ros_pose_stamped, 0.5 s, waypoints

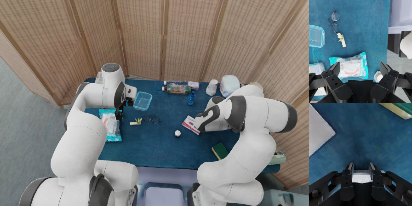R 413 -259 26, 0 0 -100, -85 53 0, 34. L 331 246 312, -1 0 -100, -100 3 1, 85. Camera -187 40 1156, 57 4 -82, 7 -100 0
right_pose: {position: {x: 0.4134, y: -0.2586, z: 0.0261}, orientation: {x: -0.485, y: 0.874, z: 0.002, w: 0.001}}
right_gripper: {position: 0.0336}
left_pose: {position: {x: 0.3313, y: 0.2459, z: 0.3115}, orientation: {x: 0.697, y: -0.717, z: -0.002, w: 0.004}}
left_gripper: {position: 0.0849}

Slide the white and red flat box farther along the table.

right_pose: {position: {x: 0.4566, y: -0.2204, z: 0.0230}, orientation: {x: -0.621, y: 0.784, z: 0.001, w: 0.000}}
right_gripper: {position: 0.0337}
